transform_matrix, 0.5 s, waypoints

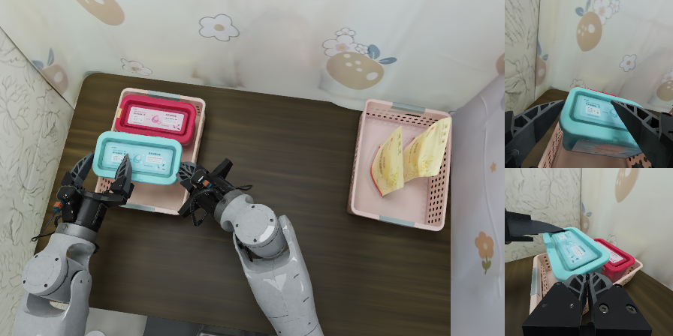R 390 143 138, 46 80 -39, 87 -50 0, 0. L 376 292 171, 98 0 -22, 5 -97 25, 79. Camera 202 -51 954, 26 5 -96, 19 -98 0
right matrix: 0.197 0.866 0.459 0.390 0.339 -0.499 0.798 0.143 0.920 -0.001 -0.392 0.138; gripper: 0.000
left matrix: 0.212 0.051 0.976 0.376 0.251 -0.968 -0.004 0.292 0.945 0.245 -0.218 0.171; gripper: 0.079

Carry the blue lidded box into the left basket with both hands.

right matrix: 0.204 0.881 0.428 0.384 0.372 -0.474 0.798 0.153 0.906 -0.004 -0.424 0.094
left matrix: 0.288 0.046 0.956 0.378 0.268 -0.963 -0.035 0.281 0.919 0.267 -0.290 0.120; gripper: 0.078
